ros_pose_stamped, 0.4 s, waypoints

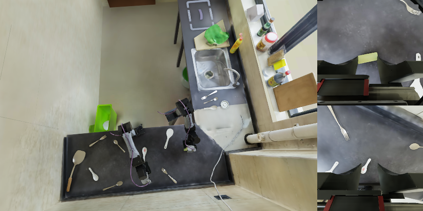R 318 -243 159, 44 0 -90, -1 -100 -1, 52. L 338 171 32, 69 -43 -58, -51 -86 3, 61. Camera 242 -78 1632, -23 11 -97, 42 91 0
right_pose: {position: {x: 0.3180, y: -0.2433, z: 0.1587}, orientation: {x: -0.975, y: 0.007, z: -0.223, w: 0.004}}
right_gripper: {position: 0.0517}
left_pose: {position: {x: 0.3379, y: 0.1706, z: 0.0324}, orientation: {x: 0.859, y: -0.230, z: 0.436, w: 0.135}}
left_gripper: {position: 0.0613}

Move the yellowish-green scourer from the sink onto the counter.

right_pose: {position: {x: 0.3302, y: -0.2313, z: 0.1607}, orientation: {x: -0.975, y: 0.002, z: -0.224, w: -0.001}}
right_gripper: {position: 0.0514}
left_pose: {position: {x: 0.3405, y: 0.1716, z: 0.0244}, orientation: {x: 0.861, y: -0.235, z: 0.433, w: 0.124}}
left_gripper: {position: 0.0854}
